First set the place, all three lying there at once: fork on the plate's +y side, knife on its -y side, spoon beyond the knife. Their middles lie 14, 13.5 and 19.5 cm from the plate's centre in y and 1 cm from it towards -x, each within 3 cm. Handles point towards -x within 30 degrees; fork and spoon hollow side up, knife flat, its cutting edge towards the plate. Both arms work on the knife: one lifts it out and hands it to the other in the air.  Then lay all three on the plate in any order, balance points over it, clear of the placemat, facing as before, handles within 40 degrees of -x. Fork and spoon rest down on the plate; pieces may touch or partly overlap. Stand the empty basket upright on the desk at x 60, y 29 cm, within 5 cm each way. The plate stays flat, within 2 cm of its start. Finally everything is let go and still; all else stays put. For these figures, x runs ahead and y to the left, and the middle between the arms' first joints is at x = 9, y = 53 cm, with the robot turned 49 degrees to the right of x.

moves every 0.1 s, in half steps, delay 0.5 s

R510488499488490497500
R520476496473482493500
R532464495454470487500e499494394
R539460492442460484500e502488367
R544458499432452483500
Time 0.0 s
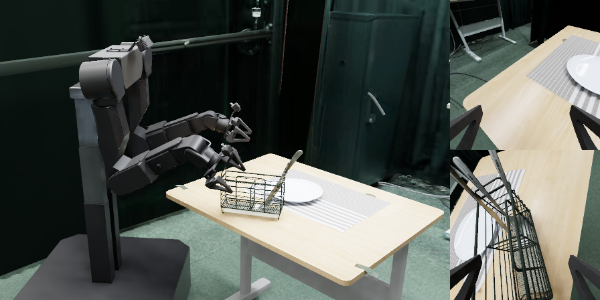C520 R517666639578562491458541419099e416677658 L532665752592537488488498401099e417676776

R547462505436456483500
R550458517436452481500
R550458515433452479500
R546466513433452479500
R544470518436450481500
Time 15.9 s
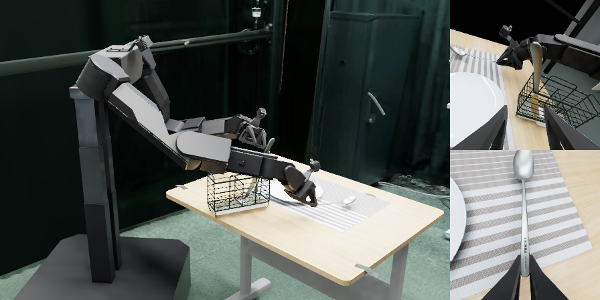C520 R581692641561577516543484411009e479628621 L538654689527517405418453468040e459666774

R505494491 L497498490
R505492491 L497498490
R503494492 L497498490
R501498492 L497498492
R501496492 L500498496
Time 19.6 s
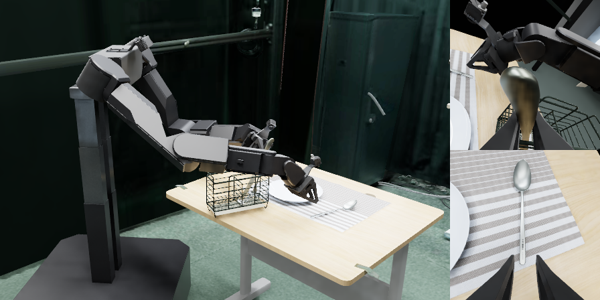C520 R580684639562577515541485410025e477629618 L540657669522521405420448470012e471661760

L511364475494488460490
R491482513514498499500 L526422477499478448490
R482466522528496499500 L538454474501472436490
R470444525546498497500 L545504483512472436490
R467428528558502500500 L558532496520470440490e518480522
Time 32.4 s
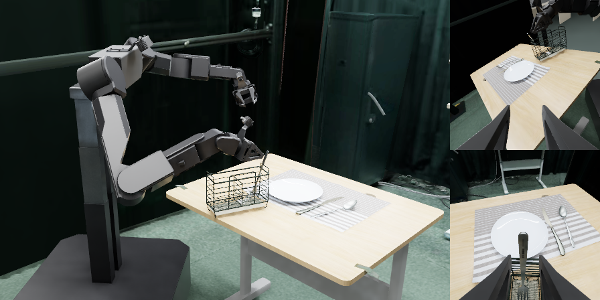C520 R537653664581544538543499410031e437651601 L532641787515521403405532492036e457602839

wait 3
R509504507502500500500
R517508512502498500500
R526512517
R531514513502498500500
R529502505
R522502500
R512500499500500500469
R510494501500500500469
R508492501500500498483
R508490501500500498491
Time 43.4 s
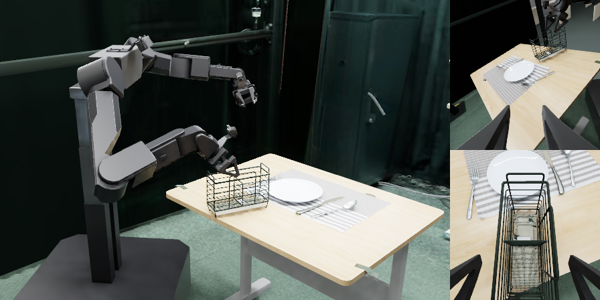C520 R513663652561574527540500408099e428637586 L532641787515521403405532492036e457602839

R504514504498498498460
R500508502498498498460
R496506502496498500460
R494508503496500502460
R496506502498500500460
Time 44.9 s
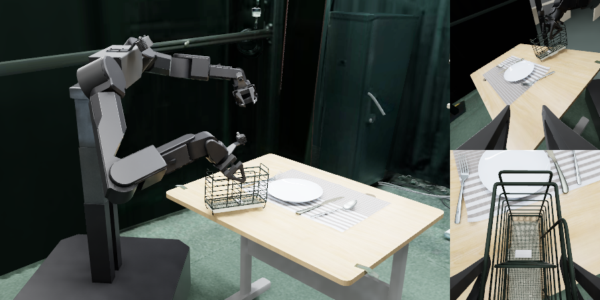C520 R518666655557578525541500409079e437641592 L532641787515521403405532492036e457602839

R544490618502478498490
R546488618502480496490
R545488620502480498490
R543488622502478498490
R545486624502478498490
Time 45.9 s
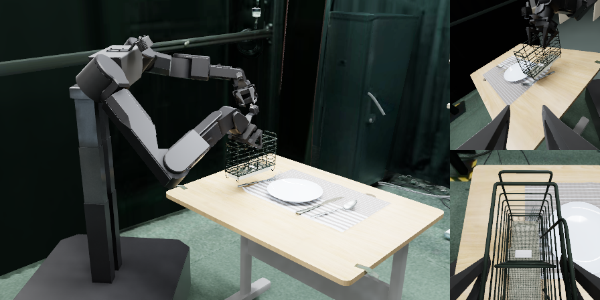C520 R534658711546576546572499430079e471641625 L532641787515521403405532492036e457602839

R535518585500488502490
R525544550
R520556522500500502490
R512558499
R506550497
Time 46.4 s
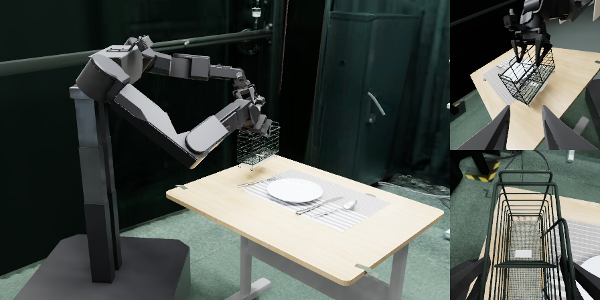C520 R542659741536575555585499447079e483635646 L532641787515521403405532492036e457602839

R500528504
R497516506
R495510507e502496502
R494510503e504494500
R496506500
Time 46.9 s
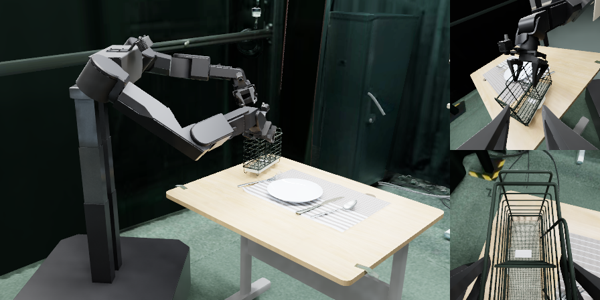C520 R546670747534575557586500449079e486633656 L532641787515521403405532492036e457602839

R498508496
R499506494
R499506494
R499506494
R498504498
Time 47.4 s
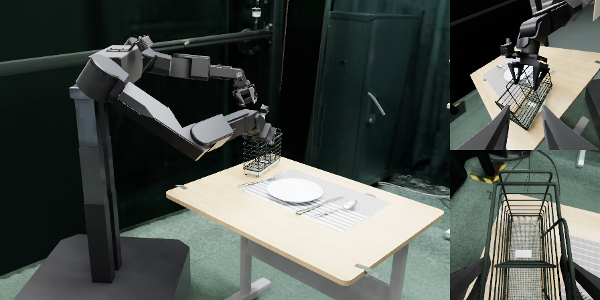C520 R546670749534574558586500449079e486633656 L532641787515521403405532492036e457602839

R498504498
R498504498
R498504498
hold
hold
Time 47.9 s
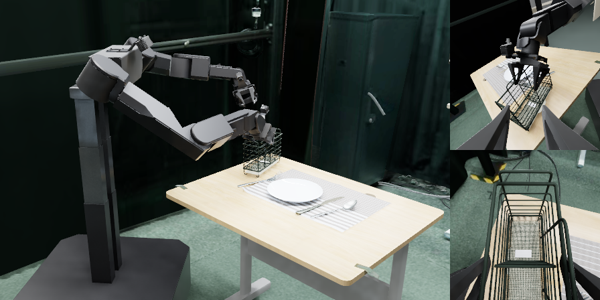C520 R546670749534574558586500449079e486633656 L532641787515521403405532492036e457602839

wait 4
R498502500500498500522
R498502500500498500522
R500498498500500500521
R508486495
R502462484
R495442470
R489410449508504495500
R484392439508508495500
R476406420510514497491e479506412
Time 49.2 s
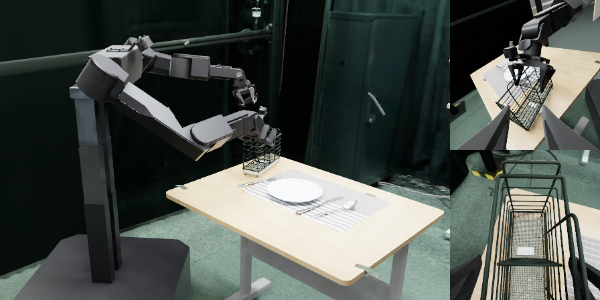C520 R544672749532576557587500451099e485633654 L532641787515521403405532492036e457602839

R466426409512518501491e466520409
R459476392509526505471
R456508390509532507477
R458546408503534506464
R466566421498538504478
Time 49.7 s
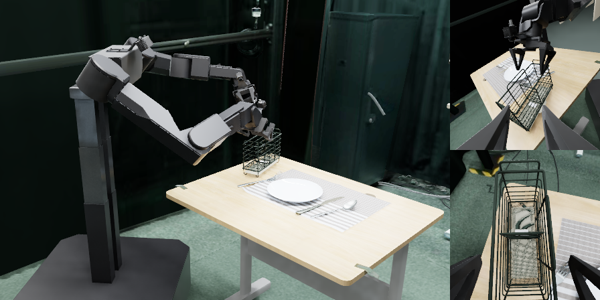C520 R538658734534577553582503443093e481636641 L532641787515521403405532492036e457602839

R474586446494536501474
R482600460492534497488
R487602475489528495491
R492598485489524495500
R501570490494516497500e468534525
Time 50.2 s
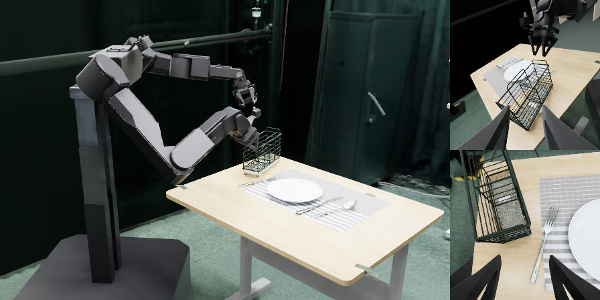C520 R529670710543581541559509420038e468647628 L532641787515521403405532492036e457602839

R503542506498508496500e478526524
R509510507502504496500
R516492500
R516486498504502496500
R516484498504502496500
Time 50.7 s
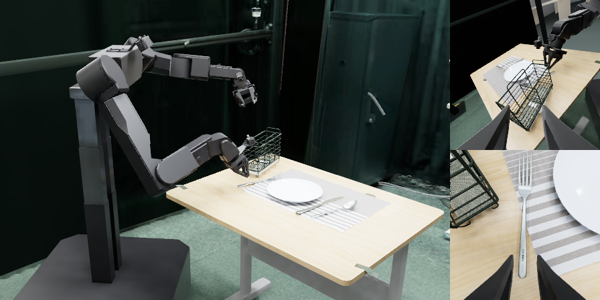C520 R525693704551583524543500410026e458656628 L532641787515521403405532492036e457602839

R516484498502502496500
R518482498502504496500
R512488499
R510490503
R506494503
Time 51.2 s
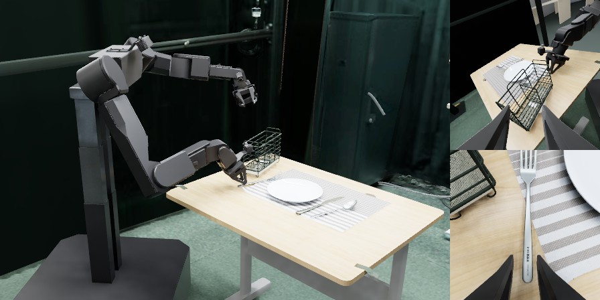C520 R524696705551582524542499409026e456659631 L532641787515521403405532492036e457602839

R504494502
R504496500
R502496500
hold
hold
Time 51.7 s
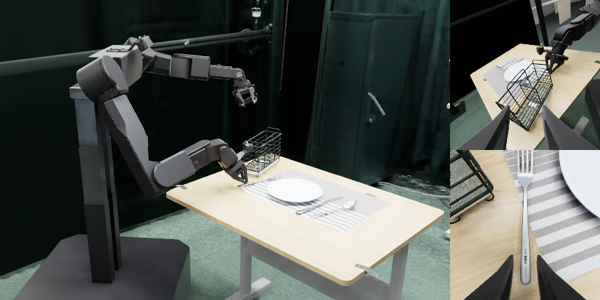C520 R525695705552582524541500409026e456659631 L532641787515521403405532492036e457602839

hold
R502498504502498498500
R503500508
R500510504
R500520502
R500528496
R496534496
R494534499
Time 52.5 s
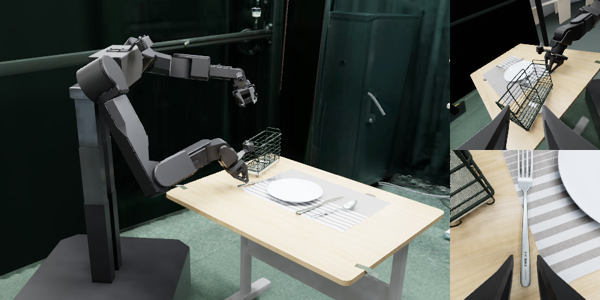C520 R526694705553581524541500409026e456659631 L532641787515521403405532492036e457602839

R492536501
R488530501501500506474
R486524501499500506474
R486518501499500506488
R486518501501500506492
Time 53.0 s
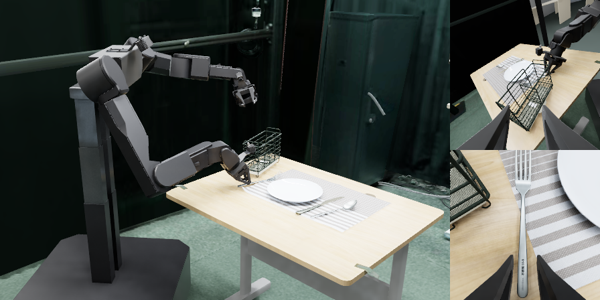C520 R529697705556580524541499409026e456659632 L532641787515521403405532492036e457602839

R488516499500500504492
R488516499498500504492
R488512499
R490506499
R493484495
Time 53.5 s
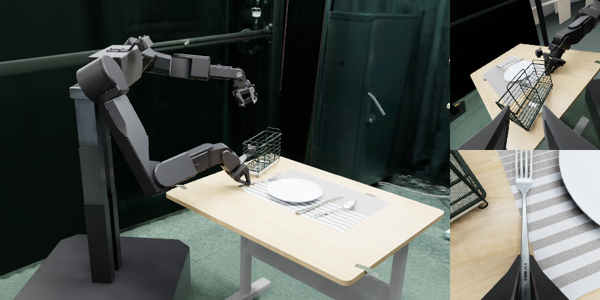C520 R529698705555580524541499409010e456659632 L532641787515521403405532492036e457602839

R499464492498496502492
R526438475500488500492
R548420457498480498492
R591416412495478494492
R606430393494474499492
R602476379490478505492
R592510374491484509492e534434460
R566536397491494511492e522462484
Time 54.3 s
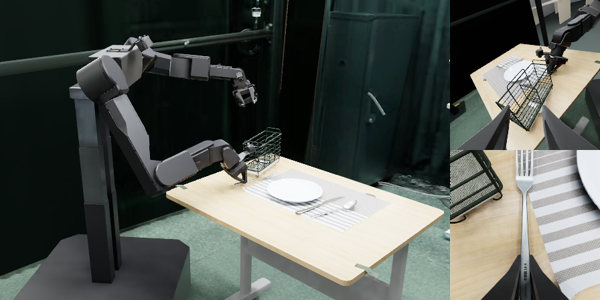C520 R530691704545584531553502415010e461653628 L532641787515521403405532492036e457602839

R547542425495502509492
R522530460
R516512476
R511496491
R508494495
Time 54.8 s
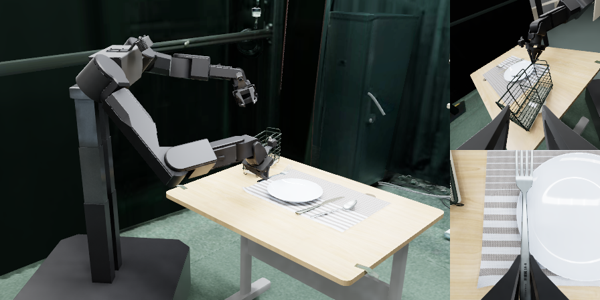C520 R547688685534587536569503428010e469640618 L532641787515521403405532492036e457602839

R508492495
R506492497
R506492495
R506492497
R506492497
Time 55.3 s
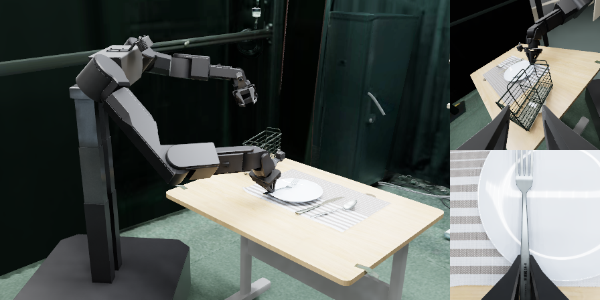C520 R549694679532588535568504427010e470638618 L532641787515521403405532492036e457602839

R506492497
R504494498
hold
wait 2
R500498500500500500518
R500496500500500500518
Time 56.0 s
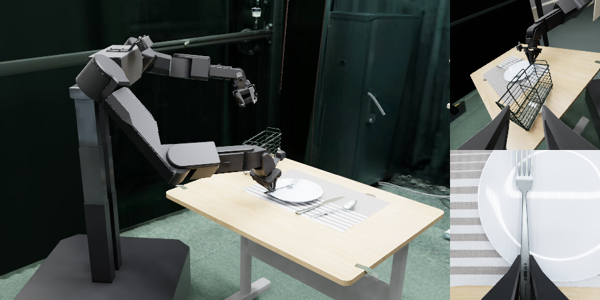C520 R549693679532588535569503427010e471638618 L532641787515521403405532492036e457602839

R501480494500500500515
R503464490
R521452470505502491500
R539446448509504485500
R559466413510510483505
R574484398514512478505
R574514380512518481506
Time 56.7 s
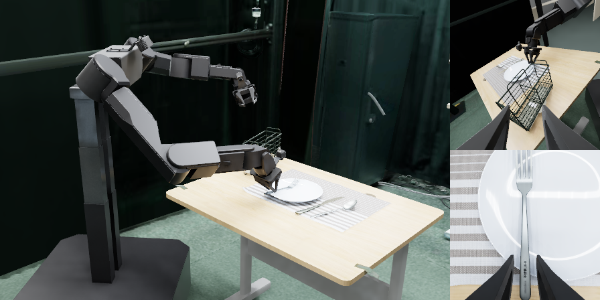C520 R549691680531588534569504428025e471636617 L532641787515521403405532492036e457602839

R569534368510522485500
R553546386511522489500
R544552403509522491500e516494516
R522548443506512497500
R509542475504510504500
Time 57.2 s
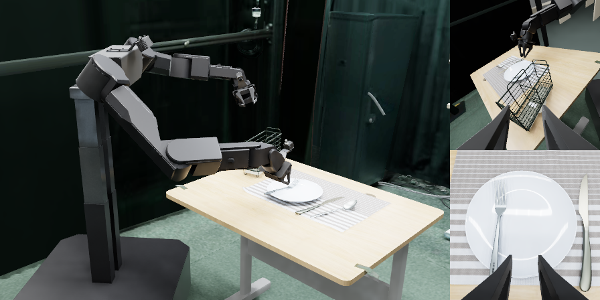C520 R565683664550574545567499426031e472631613 L532641787515521403405532492036e457602839

R504520500
R503506510
R503500510
R503500508
R501502508
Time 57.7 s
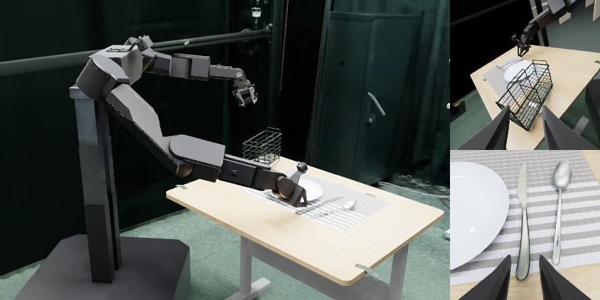C520 R572692646560568542557500418032e474629613 L532641787515521403405532492036e457602839

R499504508
R499504506
R498504502
hold
hold
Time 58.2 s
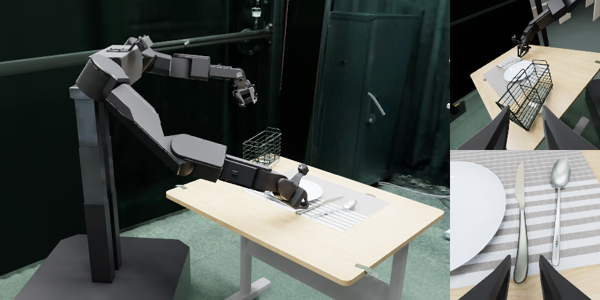C520 R573692647560568542558500418032e475629615 L532641787515521403405532492036e457602839

hold
R499508506
R501512510502502500500
R501522506
R502528500
R499532490
R499530488
R503510492498502498468
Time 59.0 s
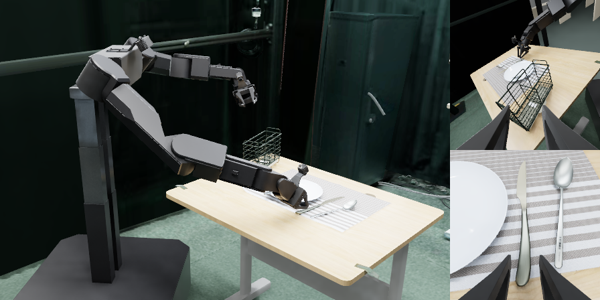C520 R574693649561567543558500418032e476629616 L532641787515521403405532492036e457602839

R499510494496502500468
R498504496498500500482
R496504496498500500484
R496504498498500502484
R496506496498500500484
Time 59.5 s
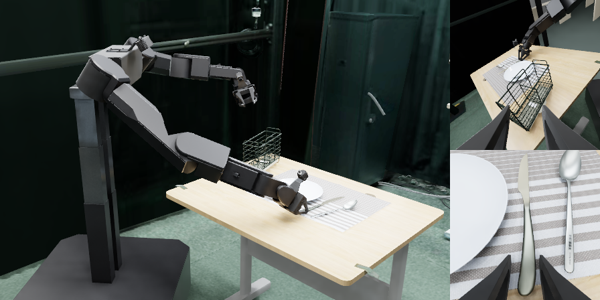C520 R574697649562566543557500418019e478629620 L532641787515521403405532492036e457602839

R495502494
R496496496
R494478503
R495460494
R488438501504496496490
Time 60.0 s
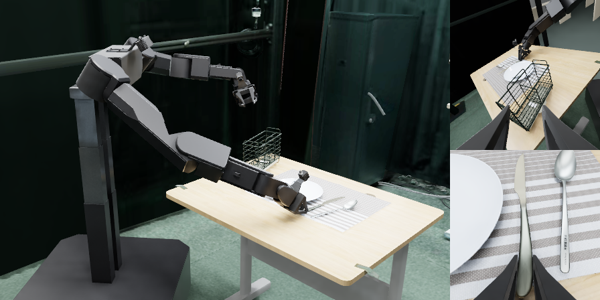C520 R574697648562566542556500417017e478629620 L532641787515521403405532492036e457602839

R484418516503492494490
R463424554503484490490
R446440580503480490490
R433478589504480496490
R436502581504484498490
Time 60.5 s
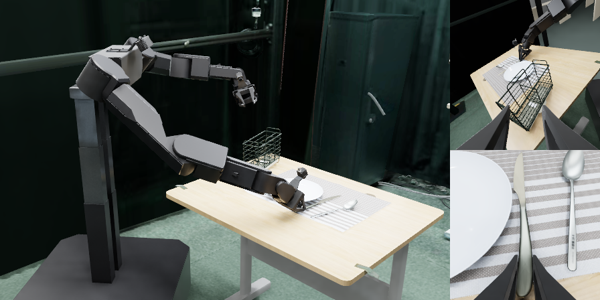C520 R572694649559569541557500418017e474631616 L532641787515521403405532492036e457602839

R457518551502490500490e473536507
R473526529e481530512
R493516511
R501504512
R507496509
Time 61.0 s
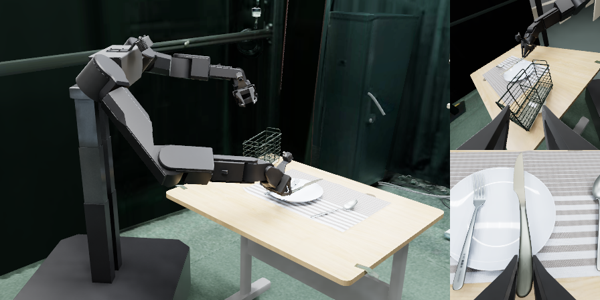C520 R559688665555568549567499426017e465637609 L532641787515521403405532492036e457602839

R506496503
R506496501
R506494503
R506494503
R504494504
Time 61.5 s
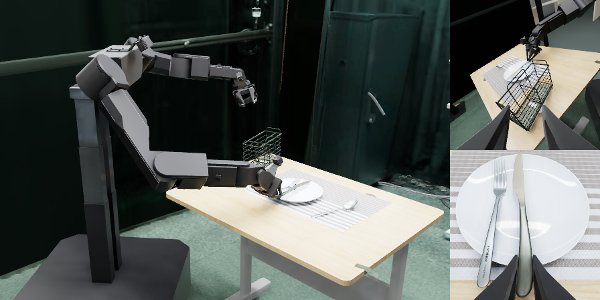C520 R554693668553568550569499428017e462641610 L532641787515521403405532492036e457602839

R504494502
R504494500
R504496502
R502498502
hold
hold
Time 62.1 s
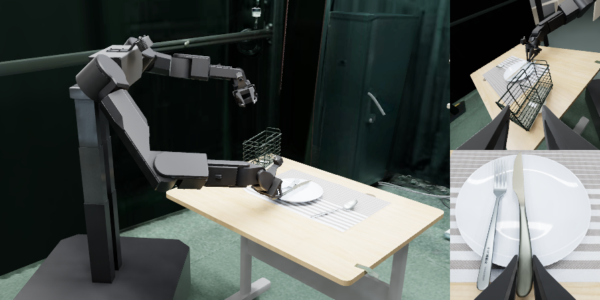C520 R554693669553568550569499428017e462641611 L532641787515521403405532492036e457602839

hold
R500498500498500500517
R500496498498500500517
R501478494500502500515
R503462486
R521442470504508496500
R541436448505516493500
R569454412503530492500
R584478397501536492500
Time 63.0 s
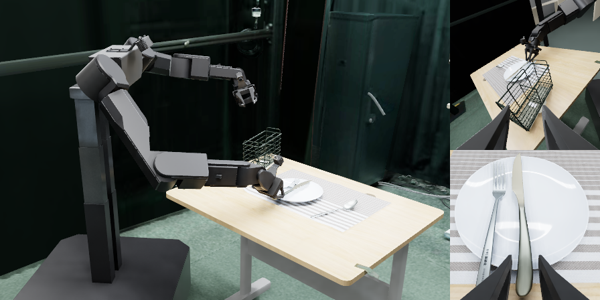C520 R555692668554569549568499427031e462641611 L532641787515521403405532492036e457602839

R584518395500540498500
R580540397500544500500
R565552429502538502500
R550556443502534502500
R528548457500524504500
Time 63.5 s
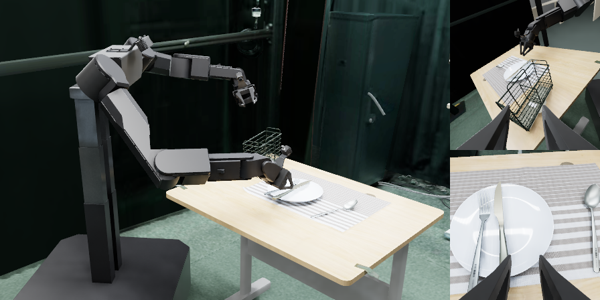C520 R569681655567562541553498415031e466638612 L532641787515521403405532492036e457602839

R511540471501514506500
R504520481500506502500
R503506490
R502498496
R504496498
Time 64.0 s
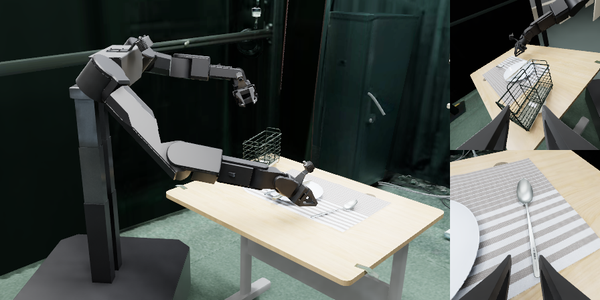C520 R582690642576561523529500404031e472635617 L532641787515521403405532492036e457602839

R504496498
R502496500
hold
hold
R498504500
